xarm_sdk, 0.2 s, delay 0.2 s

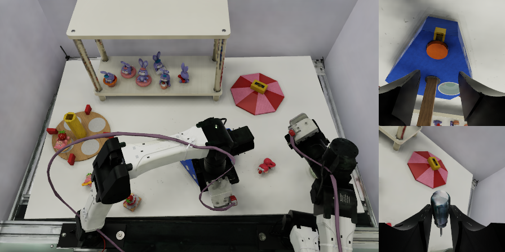R 248 -298 254, 95 25 -18, 31 -78 54, 24. L 172 -61 121, -7 -6 -100, -26 96 -4, 56. Camera -178 -6 942, 53 1 -85, 1 -100 -1
right.set_servo_cartesian([247.6, -297.8, 254.0, 108.8, -55.5, 89.2])
right.set_gripper_position(243)
left.set_servo_cartesian([172.0, -60.8, 121.1, -177.9, -4.9, -164.9])
left.set_gripper_position(572)

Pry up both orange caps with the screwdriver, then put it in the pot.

right.set_servo_cartesian([239.5, -391.6, 276.5, 124.1, -71.7, 56.1])
right.set_gripper_position(79)
left.set_servo_cartesian([173.2, -68.2, 113.1, -182.2, 1.4, -169.2])
